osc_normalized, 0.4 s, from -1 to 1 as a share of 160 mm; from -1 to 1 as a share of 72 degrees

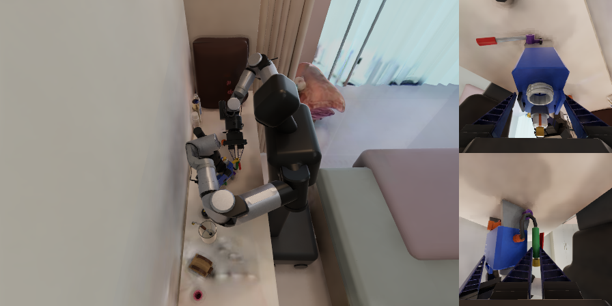R 201 -62 112, -8 80 -60, -100 -9 1, 16. L 284 7 132, -18 -19 -96, 76 -65 -1, 98. Camera 231 654 1118, 1 -61 -79, -100 -1 0

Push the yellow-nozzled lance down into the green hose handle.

[0.000, 0.001, 0.002, 0.000, 0.000, 0.000, 1.00, 0.122, 0.301, 0.251, -0.004, -0.008, 0.258, -0.64]
